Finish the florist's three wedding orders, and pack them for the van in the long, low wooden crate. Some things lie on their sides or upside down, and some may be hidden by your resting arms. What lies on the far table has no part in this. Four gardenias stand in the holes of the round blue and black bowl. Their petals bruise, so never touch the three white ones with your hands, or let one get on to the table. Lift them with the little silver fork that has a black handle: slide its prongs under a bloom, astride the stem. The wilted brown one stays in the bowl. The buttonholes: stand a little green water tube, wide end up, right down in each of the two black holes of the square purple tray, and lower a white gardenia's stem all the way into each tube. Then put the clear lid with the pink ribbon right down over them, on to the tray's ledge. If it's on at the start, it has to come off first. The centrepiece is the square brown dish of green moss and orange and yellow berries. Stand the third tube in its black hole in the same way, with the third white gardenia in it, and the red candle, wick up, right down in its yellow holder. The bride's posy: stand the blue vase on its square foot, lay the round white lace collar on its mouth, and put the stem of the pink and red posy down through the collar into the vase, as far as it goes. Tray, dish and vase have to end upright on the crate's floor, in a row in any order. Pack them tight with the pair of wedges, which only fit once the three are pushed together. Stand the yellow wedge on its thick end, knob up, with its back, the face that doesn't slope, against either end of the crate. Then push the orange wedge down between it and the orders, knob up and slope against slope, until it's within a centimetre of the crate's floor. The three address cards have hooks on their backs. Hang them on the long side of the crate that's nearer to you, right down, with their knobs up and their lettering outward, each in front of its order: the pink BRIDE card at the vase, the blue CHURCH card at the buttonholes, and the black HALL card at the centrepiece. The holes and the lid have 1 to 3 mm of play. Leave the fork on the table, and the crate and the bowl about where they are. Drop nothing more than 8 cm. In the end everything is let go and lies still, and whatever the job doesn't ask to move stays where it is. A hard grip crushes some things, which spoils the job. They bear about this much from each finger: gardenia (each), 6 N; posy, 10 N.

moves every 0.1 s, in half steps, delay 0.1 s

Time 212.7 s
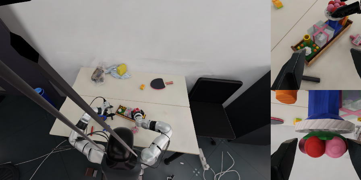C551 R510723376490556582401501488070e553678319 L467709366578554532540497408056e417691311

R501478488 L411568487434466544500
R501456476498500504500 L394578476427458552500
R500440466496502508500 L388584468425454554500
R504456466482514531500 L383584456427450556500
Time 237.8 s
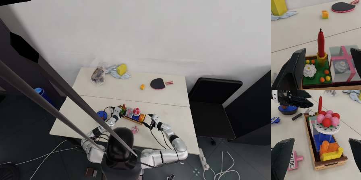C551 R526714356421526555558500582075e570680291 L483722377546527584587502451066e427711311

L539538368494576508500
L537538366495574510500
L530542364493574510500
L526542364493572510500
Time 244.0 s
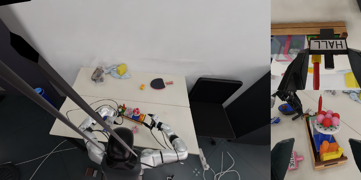C551 R526714356421526555558500582075e570680291 L473733374520587545408501539053e431687327

L501488510
L501488510
L501488510
L501490510
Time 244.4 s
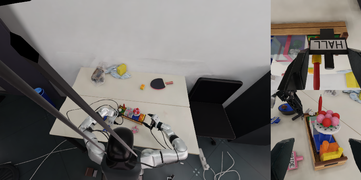C551 R526714356421526555558500582075e570680291 L473733374520587545408501539053e431687327

L502492508
L502494504
hold
hold
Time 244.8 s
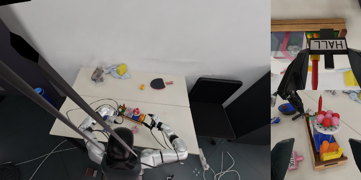C551 R526714356421526555558500582075e570680291 L473732375520587546408501538053e431687327

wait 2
L500502500
L502504500
L502510500
L500514500
L498518500
L498520498
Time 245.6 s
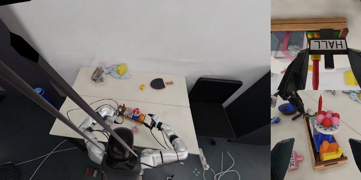C551 R526714356421526555558500582075e570680291 L473732376520586546408501538053e432687327

L498516498
L498512498
L500508502
L502508506
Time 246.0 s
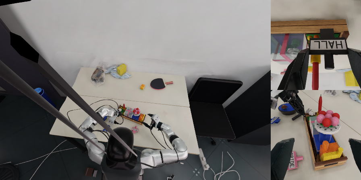C551 R526714356421526555558500582075e570680291 L473734376521586547408501539053e432688327

L500508506
L498506504
L496510502
L496514500
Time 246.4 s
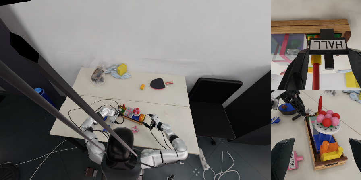C551 R526714356421526555558500582075e570680291 L474734377521586546408502539053e433688328

L498514500
L498518500
L498520500
L498520500
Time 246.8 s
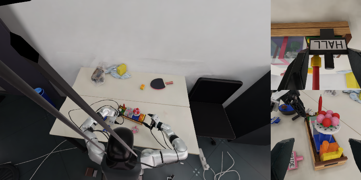C551 R526714356421526555558500582075e570680291 L474736377520586546408501539053e433689328

L498514500
L498508500
L498506500
L498506500
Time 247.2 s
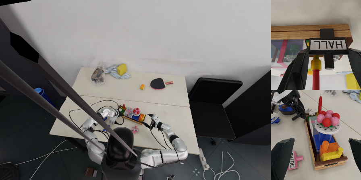C551 R526714356421526555558500582075e570680291 L474737377520586546408501539053e433690328

L498506500
L498504500
L498504500
hold
hold
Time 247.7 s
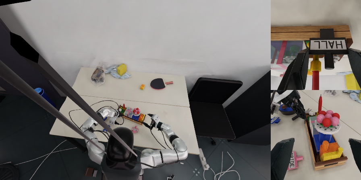C551 R526714356421526555558500582075e570680291 L474738377520586546408501538053e433690328

hold
L498502500502500500514
L498500500502500500509
L500500498500502500505
hold
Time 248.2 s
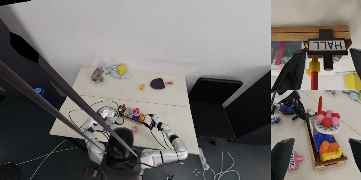C551 R526714356421526555558500582075e570680291 L474738377520586547407501538062e433690327

hold
hold
L498486498
L498476496
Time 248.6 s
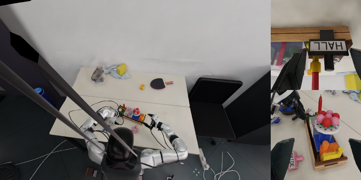C551 R526714356421526555558500582075e570680291 L473738377520586546408501539062e432690327

L497452488
L501436482
L477458455488516505508
L456492430477530511508
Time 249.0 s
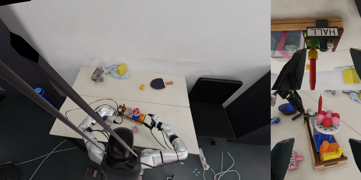C551 R526714356421526555558500582075e570680291 L471730375519586547408499539063e430686326

L435520409469542520505
L428532400465550524500
L420536400466550528500
L418536402466546530500
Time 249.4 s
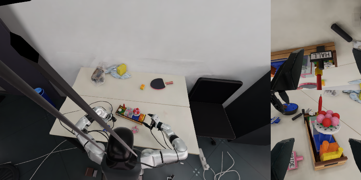C551 R526714356421526555558500582075e570680291 L460732360518595526420499560069e424682322

L432528424473536526500
L445522441479526521500
L468516466487514513500
L483512483492506506500e498488496
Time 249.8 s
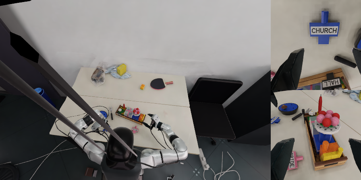C551 R526714356421526556558500582075e570680291 L450736348509599509435499576069e420680318

L494508494e500490500
L498506494
L499508490
L500506494
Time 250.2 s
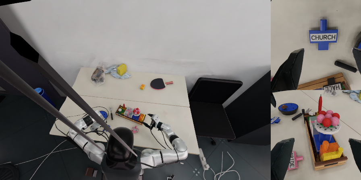C551 R526714356421526556558500582075e570680291 L448737347507599508436499577069e420679317

L500504496
hold
hold
hold
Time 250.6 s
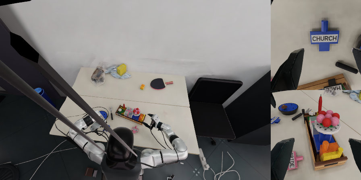C551 R526714356421526556558500582075e570680291 L448737347507599507436499577069e420679317

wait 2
L502522500
L504544500
L504550502
L500544508
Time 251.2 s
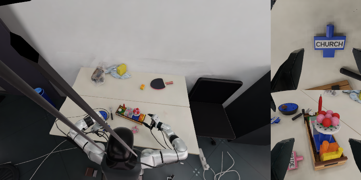C551 R526714356421526556558500582075e570680291 L449742345508600504436502577069e420681318

L499532510e504502506
L497524510e506496506
L498514506
L498510500
